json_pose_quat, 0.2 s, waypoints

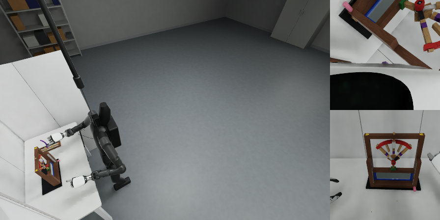R 500 -170 252, 79 18 -59, 36 65 67, 16, tips -58 134 172, -53 173 165, -41 122 106, -58 127 97, -85 124 93. L 404 264 171, 66 -61 -44, 69 26 67, 45, tips -5 119 188, -5 184 181, 5 124 115, 24 130 113, 45 130 116. Camera -29 1224 1692, -37 -59 -72, -84 53 0
{"right": {"position": [0.500, -0.170, 0.252], "rotation": [0.371, 0.331, 0.828, 0.257], "gripper": 0.016, "thumb": [-0.058, 0.134, 0.172], "index": [-0.053, 0.173, 0.165], "middle": [-0.041, 0.122, 0.106], "ring": [-0.058, 0.127, 0.097], "little": [-0.085, 0.124, 0.093]}, "left": {"position": [0.404, 0.264, 0.171], "rotation": [0.529, 0.610, 0.590, 0.026], "gripper": 0.045, "thumb": [-0.005, 0.119, 0.188], "index": [-0.005, 0.184, 0.181], "middle": [0.005, 0.124, 0.115], "ring": [0.024, 0.130, 0.113], "little": [0.045, 0.130, 0.116]}}

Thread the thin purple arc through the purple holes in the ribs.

{"right": {"position": [0.496, -0.149, 0.257], "rotation": [0.421, 0.317, 0.804, 0.275], "gripper": 0.000}, "left": {"position": [0.404, 0.263, 0.171], "rotation": [0.530, 0.609, 0.590, 0.027], "gripper": 0.049, "thumb": [-0.005, 0.120, 0.187]}}
